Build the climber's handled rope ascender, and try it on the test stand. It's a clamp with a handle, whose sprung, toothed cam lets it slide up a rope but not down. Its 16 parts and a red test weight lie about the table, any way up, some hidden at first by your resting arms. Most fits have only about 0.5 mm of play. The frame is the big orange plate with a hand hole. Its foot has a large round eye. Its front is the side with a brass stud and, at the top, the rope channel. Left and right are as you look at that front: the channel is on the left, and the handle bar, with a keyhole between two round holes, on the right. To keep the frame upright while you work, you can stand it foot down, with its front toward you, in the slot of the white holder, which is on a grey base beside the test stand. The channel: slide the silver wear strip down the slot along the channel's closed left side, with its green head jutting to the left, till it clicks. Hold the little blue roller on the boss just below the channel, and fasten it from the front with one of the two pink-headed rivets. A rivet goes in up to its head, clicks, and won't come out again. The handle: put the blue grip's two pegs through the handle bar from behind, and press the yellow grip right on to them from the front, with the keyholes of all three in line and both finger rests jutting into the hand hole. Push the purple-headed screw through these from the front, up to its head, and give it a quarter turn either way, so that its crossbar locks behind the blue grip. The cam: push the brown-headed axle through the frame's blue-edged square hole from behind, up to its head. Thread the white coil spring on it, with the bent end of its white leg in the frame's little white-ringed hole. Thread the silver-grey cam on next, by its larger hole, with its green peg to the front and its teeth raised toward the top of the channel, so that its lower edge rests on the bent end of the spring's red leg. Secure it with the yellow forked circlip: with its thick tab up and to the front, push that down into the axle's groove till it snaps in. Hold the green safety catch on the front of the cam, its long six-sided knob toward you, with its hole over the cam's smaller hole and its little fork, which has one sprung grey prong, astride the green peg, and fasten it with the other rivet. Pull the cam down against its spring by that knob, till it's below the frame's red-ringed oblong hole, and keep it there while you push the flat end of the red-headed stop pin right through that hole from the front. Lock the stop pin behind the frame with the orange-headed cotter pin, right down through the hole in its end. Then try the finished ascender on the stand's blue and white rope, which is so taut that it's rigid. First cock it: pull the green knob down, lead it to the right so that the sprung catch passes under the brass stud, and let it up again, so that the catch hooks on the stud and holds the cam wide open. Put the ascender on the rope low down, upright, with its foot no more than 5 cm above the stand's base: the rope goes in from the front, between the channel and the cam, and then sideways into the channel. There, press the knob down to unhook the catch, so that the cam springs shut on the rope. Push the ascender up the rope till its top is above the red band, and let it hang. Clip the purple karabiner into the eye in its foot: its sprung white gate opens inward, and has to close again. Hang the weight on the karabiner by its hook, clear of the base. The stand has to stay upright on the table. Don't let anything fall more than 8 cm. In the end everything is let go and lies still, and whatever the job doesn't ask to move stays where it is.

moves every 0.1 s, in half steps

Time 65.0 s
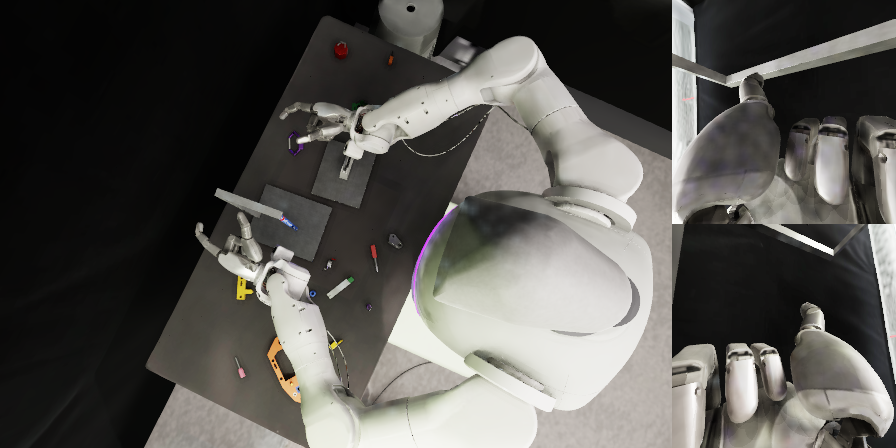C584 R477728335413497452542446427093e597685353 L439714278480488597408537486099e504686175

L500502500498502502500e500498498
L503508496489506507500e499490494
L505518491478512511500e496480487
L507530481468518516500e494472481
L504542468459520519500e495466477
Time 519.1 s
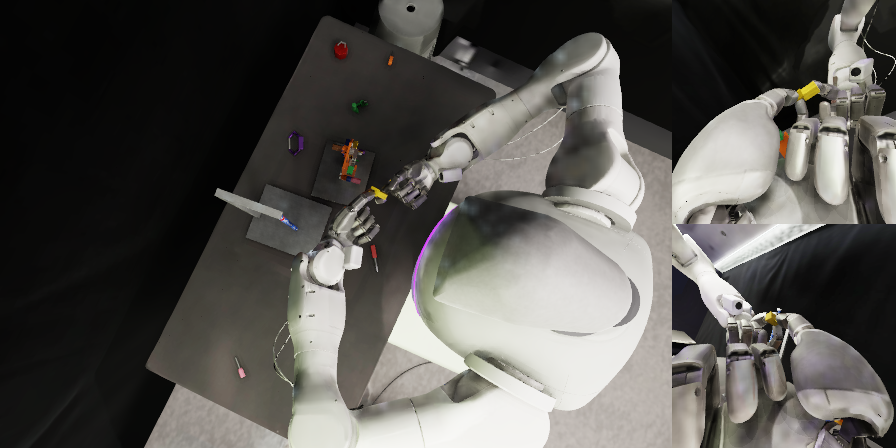C584 R534710292447429453537431563025e634685354 L522706293566458562536590524001e497659184

R496496497502498500500
R496496499
R496496499500496500500
R494496497
R494494497
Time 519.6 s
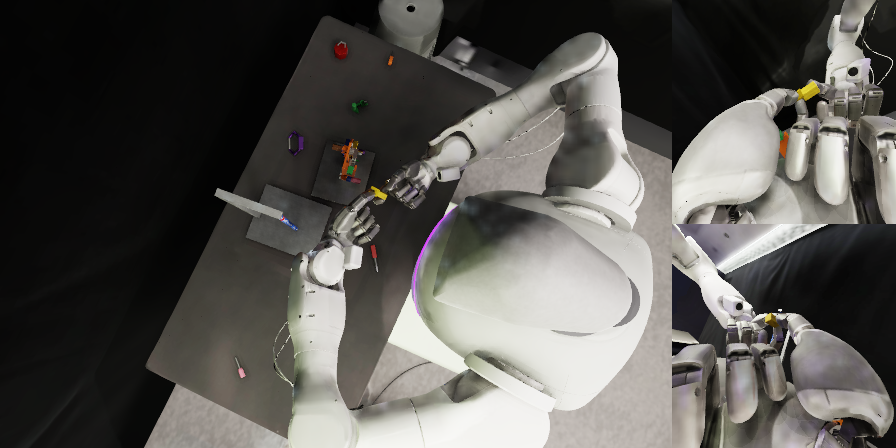C584 R533709292448429452535431563025e633685354 L522706293566458562536590524001e497659184

R496494497502498502500
R496494497502496502500
R496496497
R496496497
R496494497
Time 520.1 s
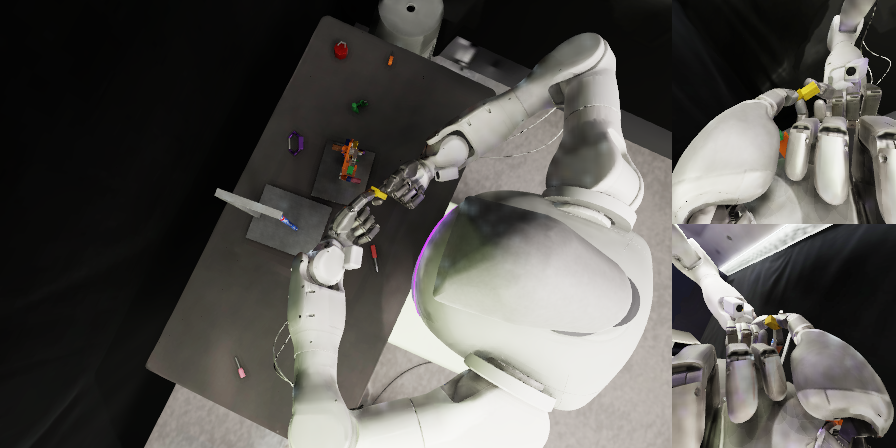C584 R532708291450429451535431563025e633685354 L522706293566458562536590524001e497659184

R496494497
R496494497
R498496498
R499496496
R497496496
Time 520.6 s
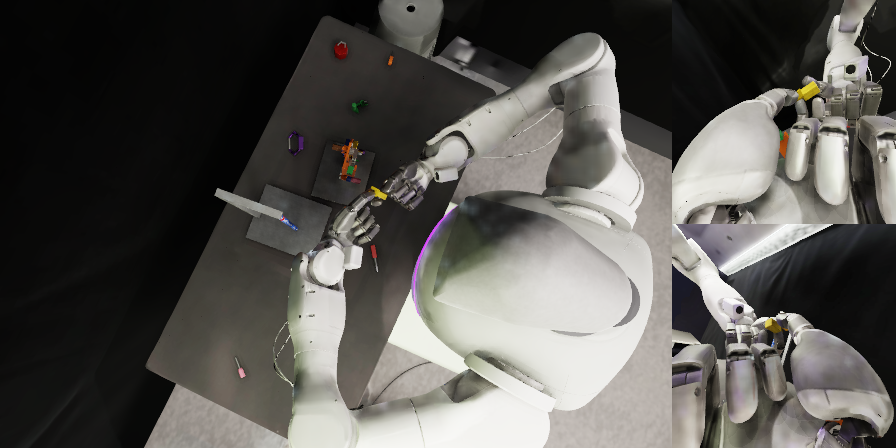C584 R531707290450429450535431563025e632685354 L522706293566458562536590524001e497659184

R496494497
R496494497
R496496497
hold
hold
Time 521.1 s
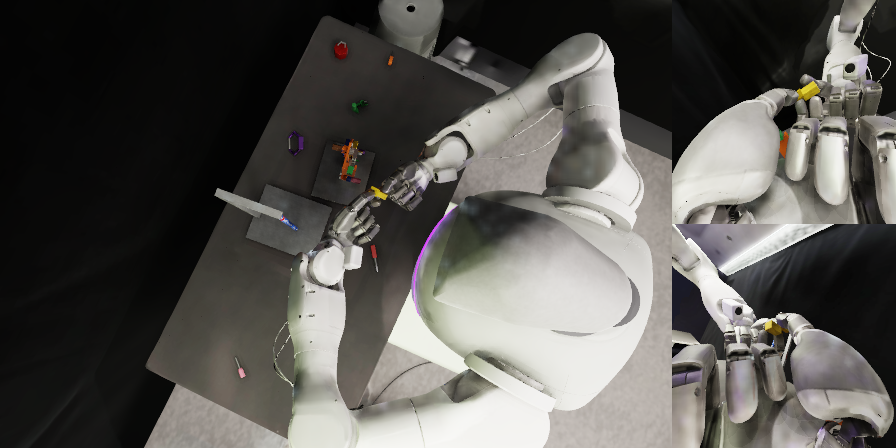C584 R531706290450429451535431563025e632685354 L522706293566458562536590524001e497659184

hold
hold
R504500501
R506500503
R508502503
R506502501
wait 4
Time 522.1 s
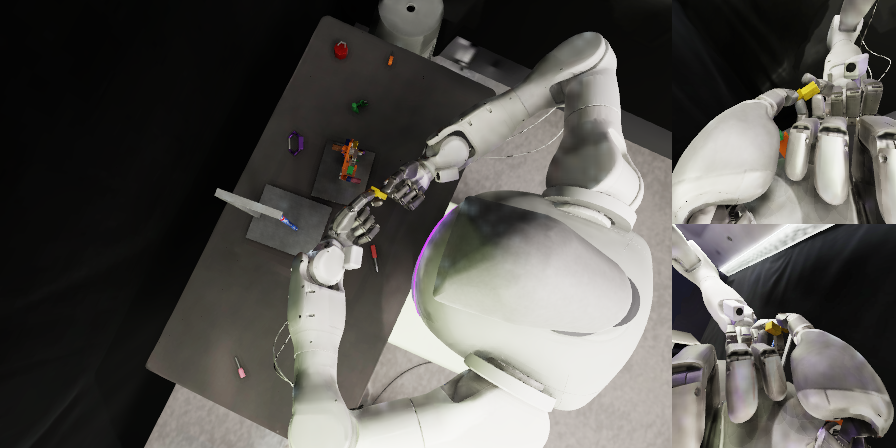C584 R532706290450429450535431563025e633685354 L522706293566458562536590524001e497659184

R500500500500498500475
R500500500500498500475
R500500500500500500490
R500500500500500500490
R500500500500500498490
hold
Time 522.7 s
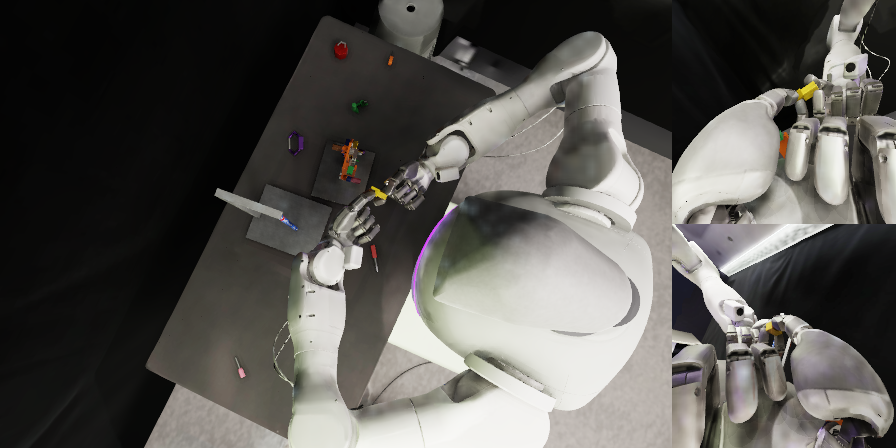C584 R532706290450429450534431564012e633684354 L522706293566458562536590524001e497659184

hold
hold
hold
L500500500500500500516
L500500500500500500516
L500498500500500500510
